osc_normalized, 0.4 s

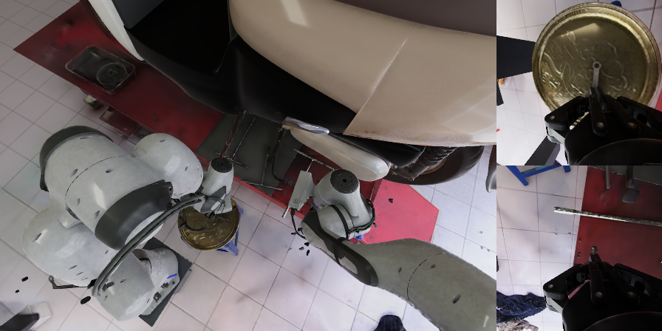R 494 -61 398, 7 0 -100, 99 14 6, 4. L 284 275 296, -30 2 -95, 95 1 -30, 9. Camera 179 47 1296, 34 20 -92, 52 -86 0

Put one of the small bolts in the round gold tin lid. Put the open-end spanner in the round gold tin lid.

[0.000, 0.000, 0.000, 0.000, 0.000, 0.000, 1.00, 0.000, 0.003, -0.002, 0.000, 0.000, 0.000, 1.00]
